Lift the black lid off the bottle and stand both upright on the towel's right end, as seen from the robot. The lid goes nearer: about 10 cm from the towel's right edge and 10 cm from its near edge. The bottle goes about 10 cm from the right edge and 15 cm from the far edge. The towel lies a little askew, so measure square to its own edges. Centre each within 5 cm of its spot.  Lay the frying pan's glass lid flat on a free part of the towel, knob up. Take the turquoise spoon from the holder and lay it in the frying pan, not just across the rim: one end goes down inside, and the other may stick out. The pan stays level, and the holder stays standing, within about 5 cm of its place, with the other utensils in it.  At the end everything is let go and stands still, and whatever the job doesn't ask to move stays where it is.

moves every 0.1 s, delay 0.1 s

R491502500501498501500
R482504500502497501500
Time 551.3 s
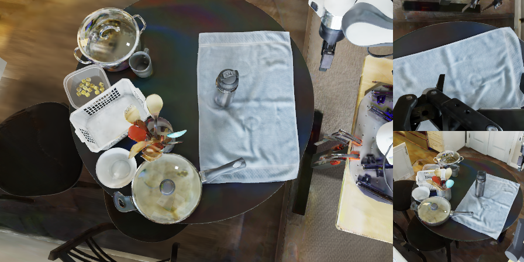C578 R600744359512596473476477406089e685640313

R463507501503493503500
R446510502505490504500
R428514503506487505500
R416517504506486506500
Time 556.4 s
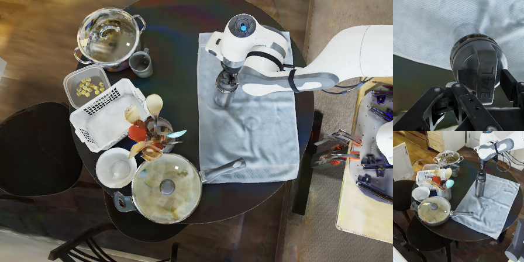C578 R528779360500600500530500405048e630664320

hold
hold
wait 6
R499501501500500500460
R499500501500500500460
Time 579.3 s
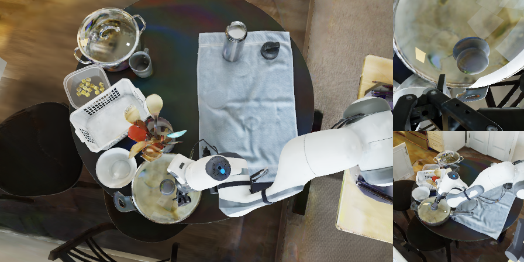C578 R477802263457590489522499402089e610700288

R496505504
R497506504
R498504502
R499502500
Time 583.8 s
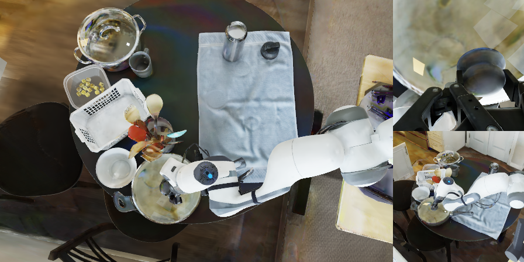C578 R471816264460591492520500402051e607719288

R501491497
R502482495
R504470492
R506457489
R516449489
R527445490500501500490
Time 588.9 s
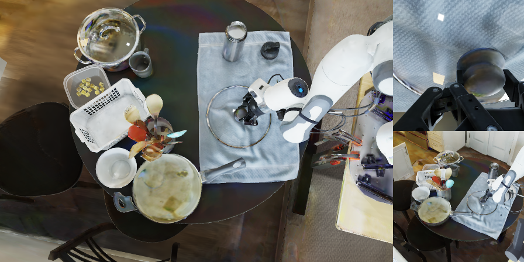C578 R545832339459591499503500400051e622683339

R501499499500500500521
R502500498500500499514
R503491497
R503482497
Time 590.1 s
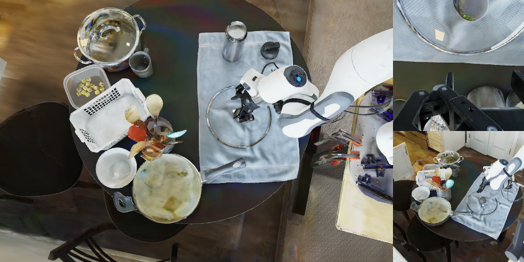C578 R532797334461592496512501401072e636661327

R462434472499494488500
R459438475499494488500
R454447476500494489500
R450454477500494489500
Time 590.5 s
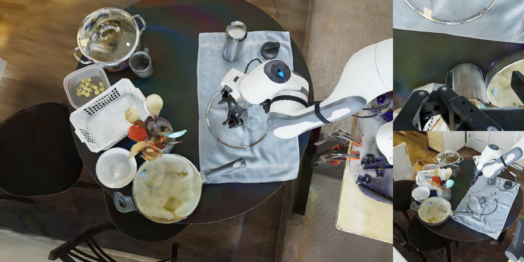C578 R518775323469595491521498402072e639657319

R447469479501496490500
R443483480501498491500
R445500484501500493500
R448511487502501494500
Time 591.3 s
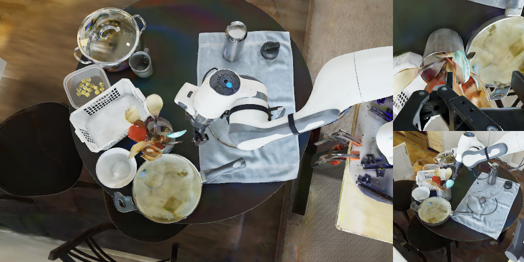C578 R492766307476596488529495404072e624670316

R488509509503504496500
R494507512503504496500
R499506513503504496500
R501505513503504496500
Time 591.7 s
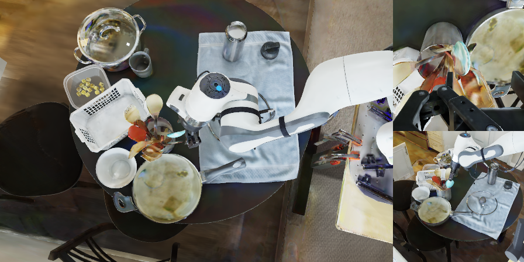C578 R488767306476596488529495404072e621674315

R503505513503504496500
R503506513503504496500
R502505510502503497500
R501504506501502498500
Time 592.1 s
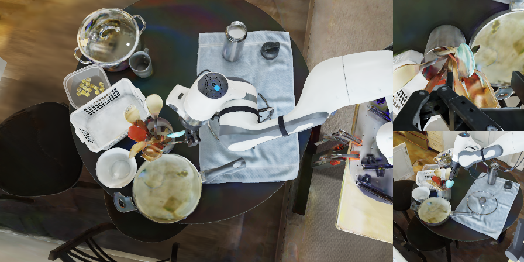C578 R489767308478597490527496404072e620675315

R500503503
hold
hold
hold
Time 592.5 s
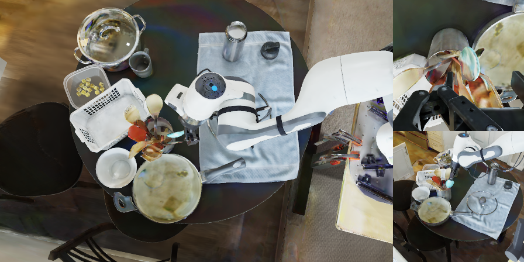C578 R489768309479597491526497403072e620676316

hold
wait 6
R498506498500502500472
R495513497500505500472
R493520496500506500475
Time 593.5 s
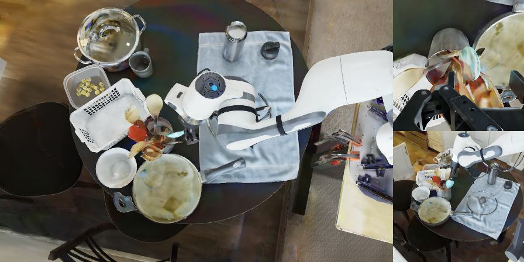C578 R489769309479597491524496403058e619676316

R490525495500507500486
R487525496501505501500
R485524497501503502500
R484523499502502503500
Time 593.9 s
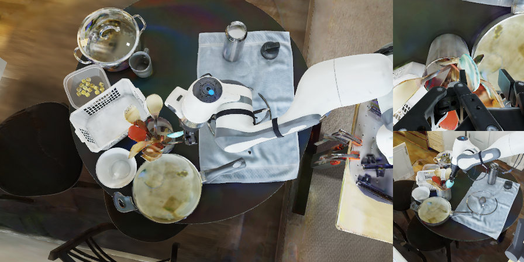C578 R489776308481598491520495402044e617679315

R484522499502502503500
R484522500502502504500
R484522499502501504500
R485519499502501504500
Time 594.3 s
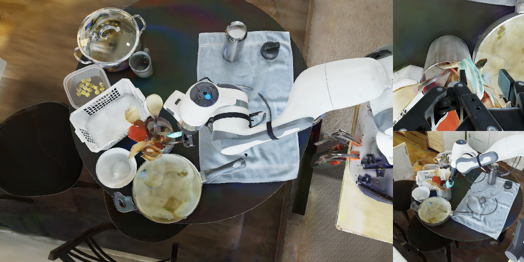C578 R487782308481598491519495402044e615683315

R486516500502501503500
R488510500502501503500
R488505501502501503500
R490502501502501503500
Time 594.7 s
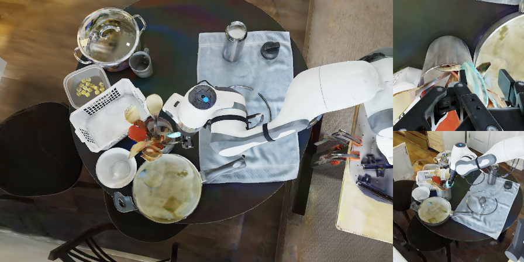C578 R486785307481598491519494402044e614686315

R490501501502501503500
R491502501502501503500
R492502500502501503500
R493503500501501503500
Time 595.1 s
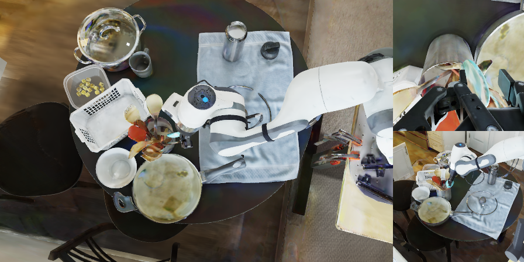C578 R485785308480598492519496402044e613686315

R495502499
R497501500
hold
hold
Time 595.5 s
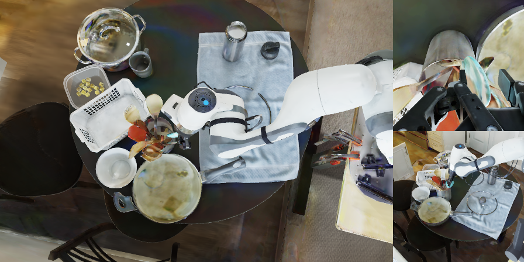C578 R484786307478597493519497402044e613687314

hold
hold
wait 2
R501500499500500500460
R501500500500500500460
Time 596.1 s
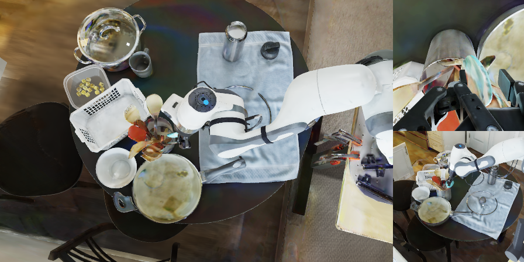C578 R484786308478597493518497402041e613687314

R501500500500500500460
R501500499500500500470
R501500500500500500480
R502500500500500499489
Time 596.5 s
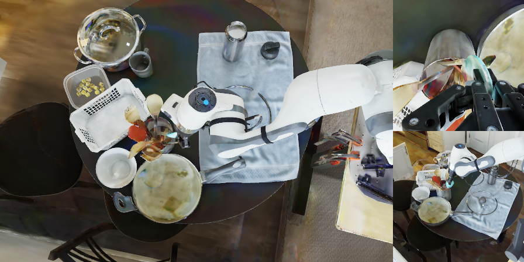C578 R483786308478597493518497402011e613687314

R502500500500500499489
R502500500500500499489
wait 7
R506492498
R511483497
R521467494
R530452491
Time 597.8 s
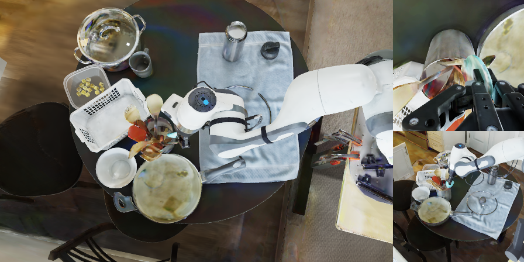C578 R484784307478597493518497402011e615684313

R539439489
R546432487
R551430486
R553432486
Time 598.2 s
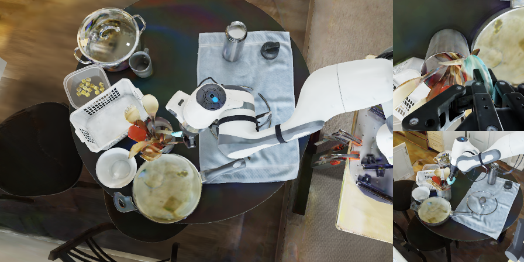C578 R491767305478597493518497402011e622673312

R554435486
R554437487
R553438487
R552439487
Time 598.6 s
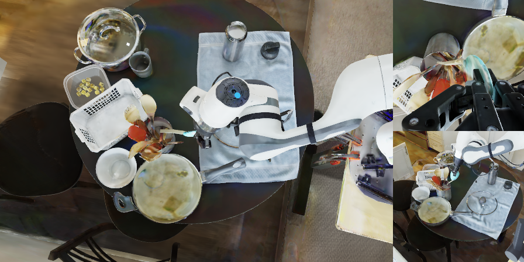C578 R502747301478597493518497402011e635659310

R550447476501499502490
R548456465503499503490
R541483446506499505490
R533506433509499507490
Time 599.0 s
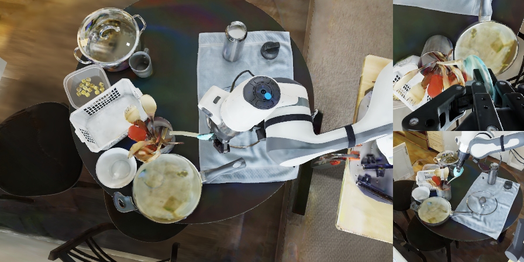C578 R513733292477597494518499402011e646651306

R523525425511498509490
R515535423512498511490
R510539425512498511490
R505539427511498512490
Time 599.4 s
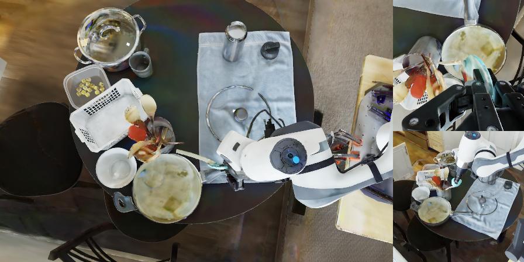C578 R520741269471596507518512402011e650649300

R498545431511497513490
R492552435512496513490
R484564447513496514490
R477572456513496514490
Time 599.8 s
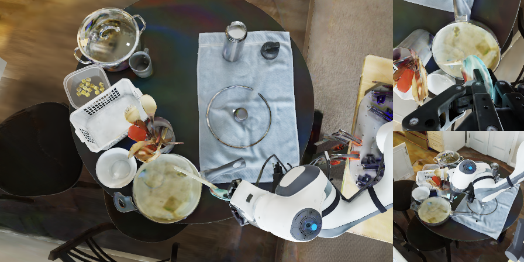C578 R522755251461590520517528406011e644654292

R469578468513496514490
R463581476513495514490
R460582481513495514490
R460582483512495513490
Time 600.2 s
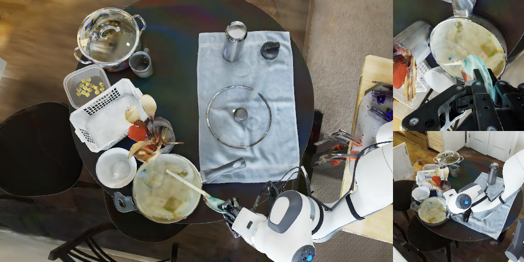C578 R517779246450580533514545412011e634666281

R462578483511495512490
R465574483510495511490
R469565485507495509490
R474558487505496507490
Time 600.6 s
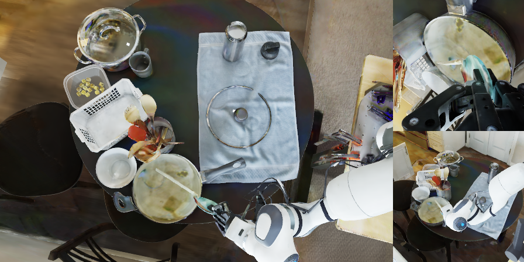C578 R510801245442571541511556418011e625682271

R478547489503496505490
R482540491502496503490
R485530491501496502490
R488524491500496502490
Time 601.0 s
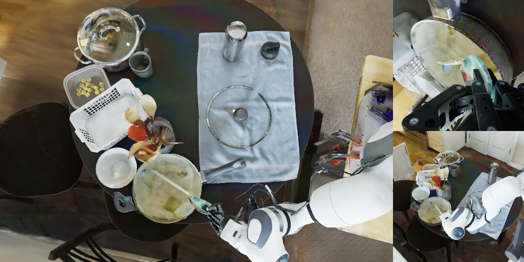C578 R506814245440568543509559420011e621693267

R490519491500497501490
R493517491499497501490
R494513490499497501490
R496510491499497501490
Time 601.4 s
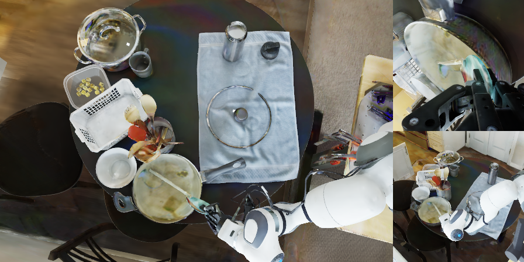C578 R504817245440567543509560420011e620698266

R497507491499496500490
R497506491499496500490
R498505492499496500490
R498506492499496500490
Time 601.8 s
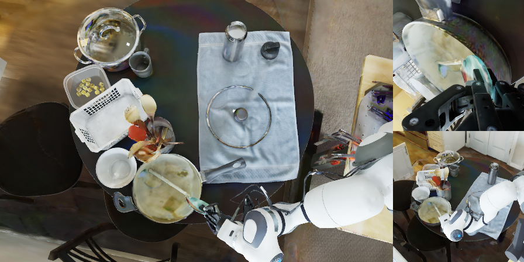C578 R504818245439567543509560420011e619699266

R499506492499497500490
R499505494
R499503496
R499501498
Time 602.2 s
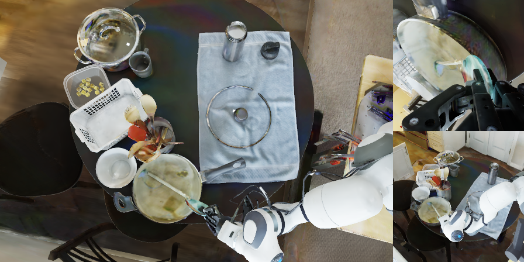C578 R503819243438567541511559420011e619700266

hold
hold
hold
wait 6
R502501500500500500540
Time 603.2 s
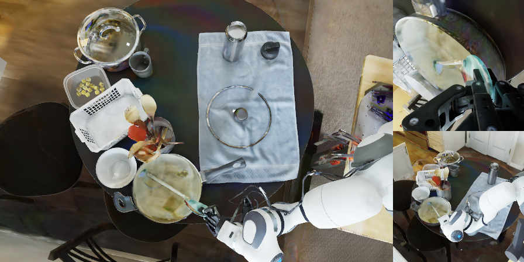C578 R503819243438567541511559420011e619700266

R502501500500500500540
R502501500500500500540
R501499501501500500534
R500497501501500500524
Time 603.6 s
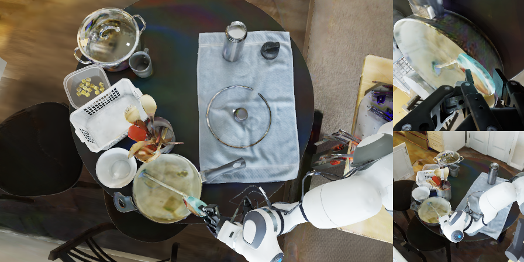C578 R503820243438567541511559420041e619701266

R500496501501500500514
R505491497
R511485494
R520476488
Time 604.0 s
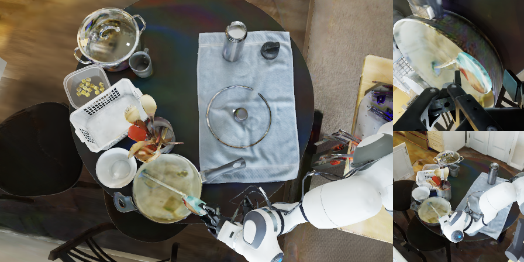C578 R504820242438567540511559420055e620699265

R528468486
R533460487
R536455490
R534452495502503499500
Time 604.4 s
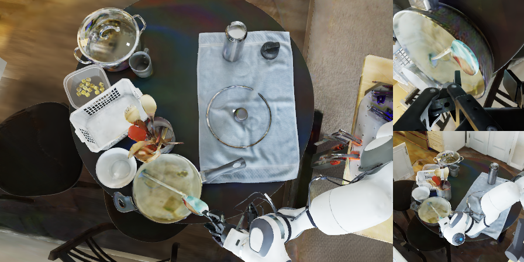C578 R507813235436567539512558420055e623695264

R533450499501503498500
R529455503501503498500
R527460505501504497500
R523470507502504497500
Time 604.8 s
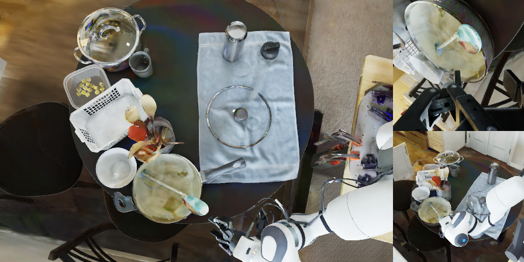C578 R513799231435566538511558419055e628684264

R521478507502503496500
R518487507503502496500
R515493508503502496500
R513495508503502496500
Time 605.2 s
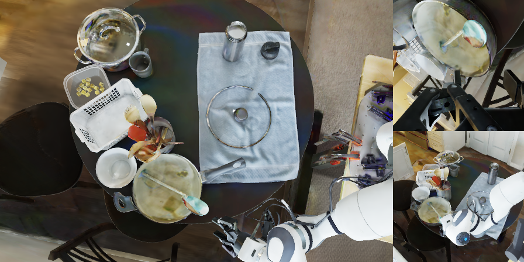C578 R515795231435566538510557419055e630680265

R512496508503502496500
R511495507503502496500
R511495507503502497500
R509494505502501497500
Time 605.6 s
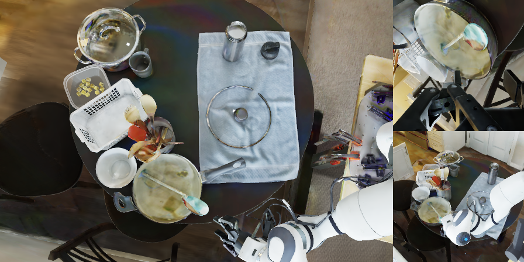C578 R516795232437566540510558420055e631679265

R507495503
R504497502
R501499502
hold
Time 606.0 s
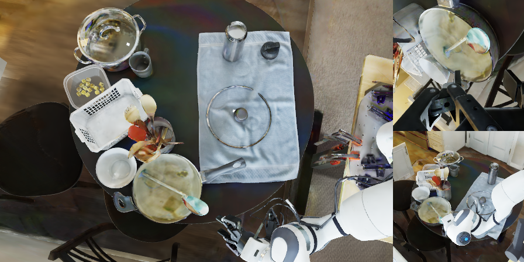C578 R518793233438567541511559420055e631677266

R499503500
R498502500
R498502499
R497502499
R498502499
R498502498
R498501498
R498501498
R498501498
R498501498
R498501498
R498501499
R497501499
R497501499
R498501499
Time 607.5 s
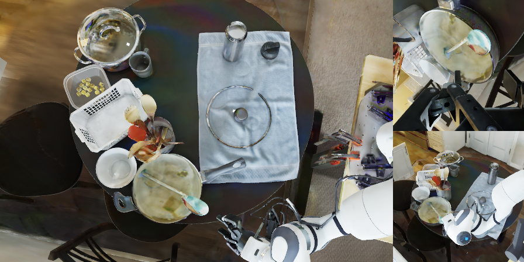C578 R518793233438567541511559420055e631677266

R498501498
R498501498
R499501499
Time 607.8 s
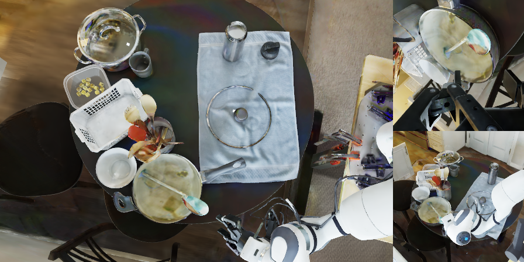C578 R518793233438567541511559420055e631677266

done
